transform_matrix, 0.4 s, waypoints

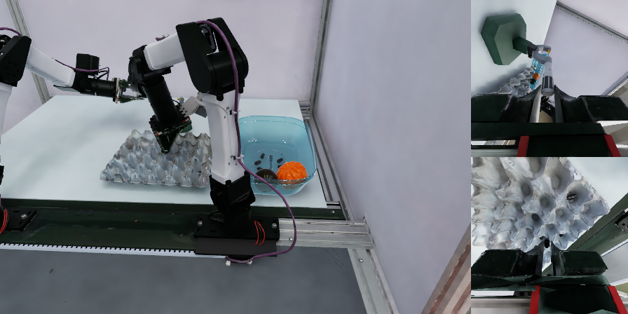R 208 -99 95, 14 -20 -97, -87 -50 -2, 12. L 468 46 145, 28 -93 -24, 35 -14 93, 24. Camera -552 -333 565, 84 5 -55, 5 -100 0
right matrix: 0.478 -0.867 0.142 0.208 -0.843 -0.498 -0.203 -0.099 0.247 -0.023 -0.969 0.095; gripper: 0.012
left matrix: 0.896 0.347 0.277 0.468 0.342 -0.141 -0.929 0.046 -0.283 0.927 -0.245 0.145; gripper: 0.024

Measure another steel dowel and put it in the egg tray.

right matrix: 0.481 -0.867 0.133 0.207 -0.840 -0.498 -0.215 -0.100 0.253 -0.008 -0.968 0.093; gripper: 0.000
left gripper: 0.000
